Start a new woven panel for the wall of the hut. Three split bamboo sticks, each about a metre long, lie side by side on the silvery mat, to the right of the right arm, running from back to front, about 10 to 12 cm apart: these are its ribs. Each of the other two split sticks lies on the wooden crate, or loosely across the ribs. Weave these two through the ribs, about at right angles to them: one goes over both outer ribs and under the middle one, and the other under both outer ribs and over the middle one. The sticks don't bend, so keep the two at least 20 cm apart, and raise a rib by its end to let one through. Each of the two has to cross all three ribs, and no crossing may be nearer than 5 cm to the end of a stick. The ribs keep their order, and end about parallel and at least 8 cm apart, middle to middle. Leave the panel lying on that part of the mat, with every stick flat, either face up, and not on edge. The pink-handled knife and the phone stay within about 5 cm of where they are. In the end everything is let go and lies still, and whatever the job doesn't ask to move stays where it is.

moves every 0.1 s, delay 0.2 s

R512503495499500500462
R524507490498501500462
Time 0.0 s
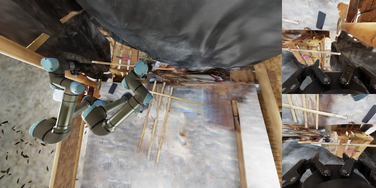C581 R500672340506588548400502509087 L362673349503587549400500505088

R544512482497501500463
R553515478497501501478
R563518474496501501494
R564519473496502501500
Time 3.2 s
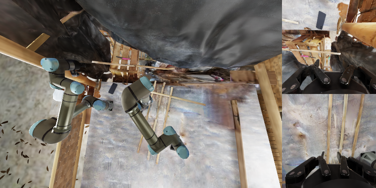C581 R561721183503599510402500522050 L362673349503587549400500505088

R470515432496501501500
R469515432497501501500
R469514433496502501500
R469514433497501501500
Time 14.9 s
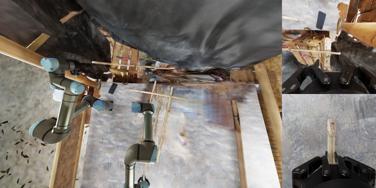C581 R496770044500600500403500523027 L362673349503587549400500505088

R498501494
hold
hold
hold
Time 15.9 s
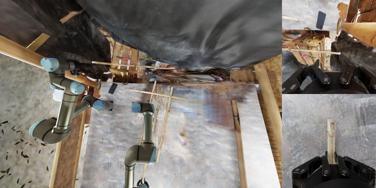C581 R494772038500600500402500521026 L362673349503587549400500505088

R500502501500500500524
R500500500500500500517
hold
hold
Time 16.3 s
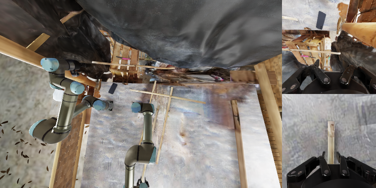C581 R494774038500600500402500521048 L362673349503587549400500505088

hold
hold
hold
hold
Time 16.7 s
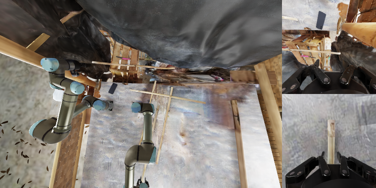C581 R494774038500600500402500521050 L362673349503587549400500505088

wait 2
R500486500
R500473500
R501454512500501500500
R501445523499503500500
R503450546500507500500
R503460558500509500500
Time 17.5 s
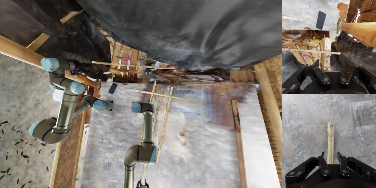C581 R494764041500600501402500521050 L362673349503587549400500505088

R504467568500510500500
R504467569499510500500
R505468569500510500500
R505468569500510500500
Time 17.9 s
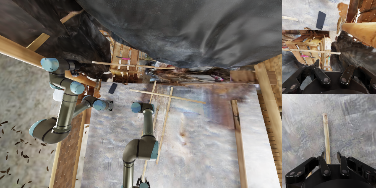C581 R495749061500600501405500532050 L362673349503587549400500505088

R508471569500510500500
R512474571499510500500
R517478570500509500500
R520480571500509500500
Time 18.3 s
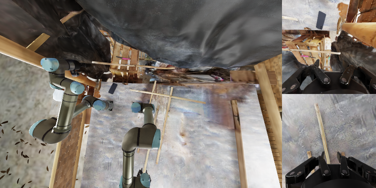C581 R497739084500600501409500542050 L362673349503587549400500505088

R524484571500508500500
R526486571499508500500
R529489569500507500500
R529490569500507500500
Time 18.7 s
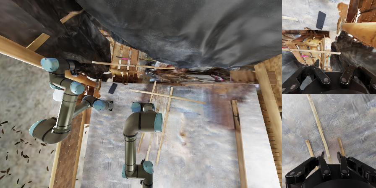C581 R505731113500600500415500553050 L362673349503587549400500505088

R532492569500507500500
R533493569500507500500
R534496568500507500500
R535497568500506500500
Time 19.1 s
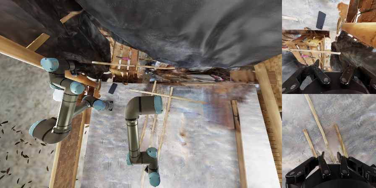C581 R516727138500600500421500561050 L362673349503587549400500505088

R536498568500506500500
R537498567500506500500
R537499567500506500500
R537500567500506500500
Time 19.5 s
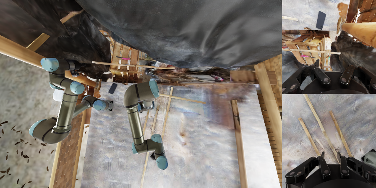C581 R529726162500600500426500567050 L362673349503587549400500505088

R536500567500506500500
R535500567500506500500
R534500568500506500500
R532500569500507500500
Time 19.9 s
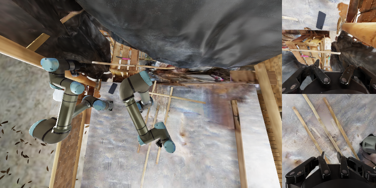C581 R543726186500600500431500573050 L362673349503587549400500505088

R530499571500507500500
R528498571501507500500
R525497571501508500500
R524497572500509500500
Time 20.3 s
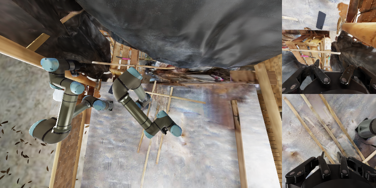C581 R555725211500600500438500578050 L362673349503587549400500505088

R520496573500509500500
R516495574500509500500
R508493574500510500500
R503492575500511500500
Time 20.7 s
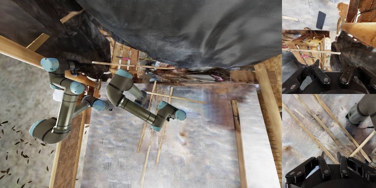C581 R563724238500600500447500585050 L362673349503587549400500505088

R494490574500512500500
R488489574500513500500
R478487571500514500500
R473486569500514500500
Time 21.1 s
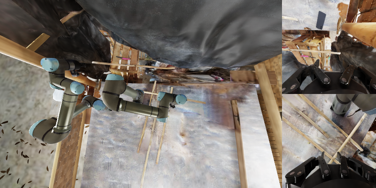C581 R564721265500600500459500591050 L362673349503587549400500505088

R465485565500514500500
R461485562500513500500
R454483557500513500500
R450483553500514500500
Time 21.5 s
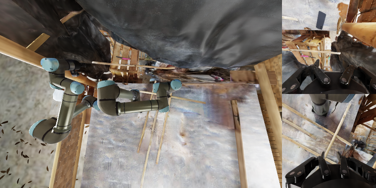C581 R553716290500600500476500597050 L362673349503587549400500505088

R445483548500514500500
R442484545500513500500
R439485543500513500500
R439486543500513500500
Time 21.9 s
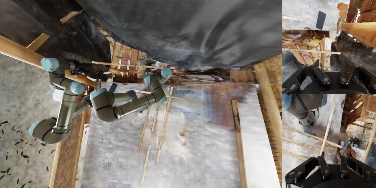C581 R535710309500600500494500600050 L362673349503587549400500505088

R438488542500511500500
R438490542500508500500
R437493542500504500500
R437495542
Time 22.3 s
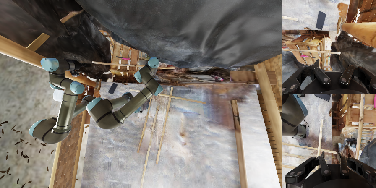C581 R513705325500600500509500600050 L362673349503587549400500505088

R437497542
R437498541
R436499541
R436500541
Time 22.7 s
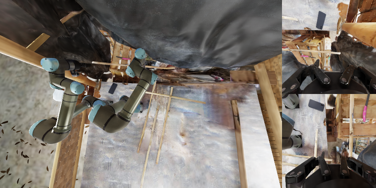C581 R490703340500600500511500599050 L362673349503587549400500505088

R442501537
R448501533
R462500524
R472500518
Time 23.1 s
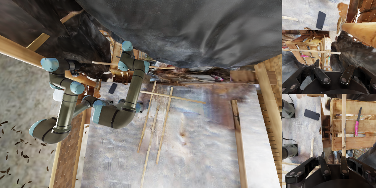C581 R468703355500600500511500599050 L362673349503587549400500505088

R487500508
R494501504
hold
hold
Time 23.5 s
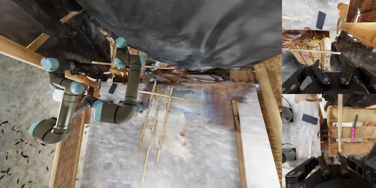C581 R459703360500600500511500599050 L362673349503587549400500505088

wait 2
R500507508
R501514516500499500500
R502525528500497500500
R504531535500496500500
R504533536500496500500
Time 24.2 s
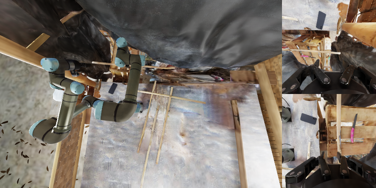C581 R459705363500600500511500599050 L362673349503587549400500505088

R504530534
R503522525500498500500
R502517519
R501508508
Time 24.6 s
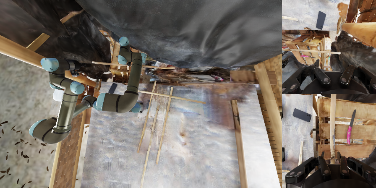C581 R461718377500600500506500600050 L362673349503587549400500505088

R500503504
hold
hold
hold
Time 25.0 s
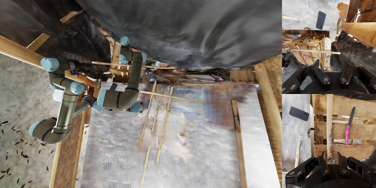C581 R461721380500600500506500600050 L362673349503587549400500505088

hold
R511504499501500501500
R521508498502501501500
R536513496503502502500
R540514496503503502500
R544516495503503503500
R543517496503503503500
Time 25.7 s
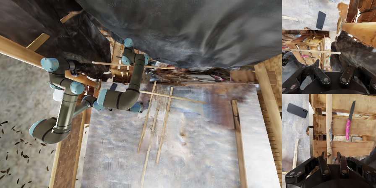C581 R469724380498600502507498600050 L362673349503587549400500505088

R530520496502502502500
R518523498
R505521499
R503517499
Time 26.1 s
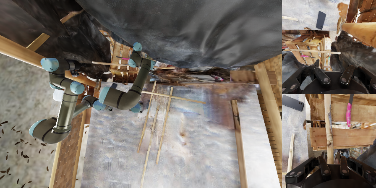C581 R483730378495600506510495599050 L362673349503587549400500505088

R500513499
R500513499
R501509499
R501504499
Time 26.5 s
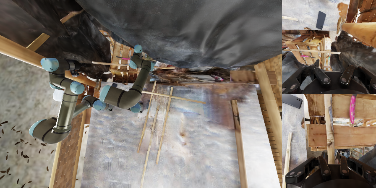C581 R484736378495600506510495599050 L362673349503587549400500505088

R500501499500500500460
R500501499500500500460
R500501499500500500460
R500501499500500500466
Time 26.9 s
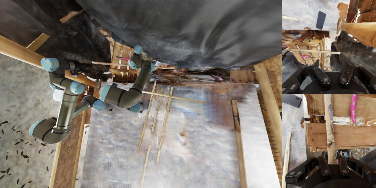C581 R484737378495600506510495599042 L362673349503587549400500505088

R500500499500500500473
R500500500500500500472
R500500500500500500473
hold
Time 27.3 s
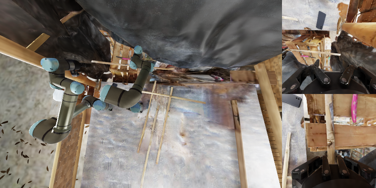C581 R484738378495600506510495599028 L362673349503587549400500505088

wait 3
R500490500
R500481500
R501470501
R501467501
R500471501
R500478500
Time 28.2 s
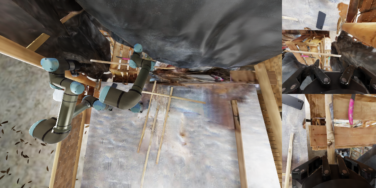C581 R484731378495600505510495599028 L362673349503587549400500505088

R500489500
R500495501
hold
hold
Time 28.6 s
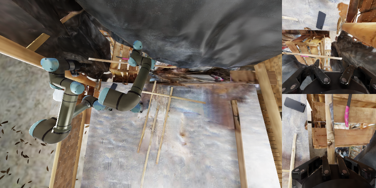C581 R484724378495600506510495599028 L362673349503587549400500505088

R510499491
R521499482500501500490
R536500468499502499490
R542500463498503499490
R548500458498504499490
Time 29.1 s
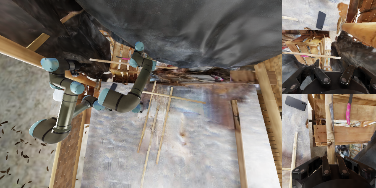C581 R487724375496600506511495599028 L362673349503587549400500505088

R549500457499504499490
R549500457499504499490
R549500457499503499490
R549500457498503499490
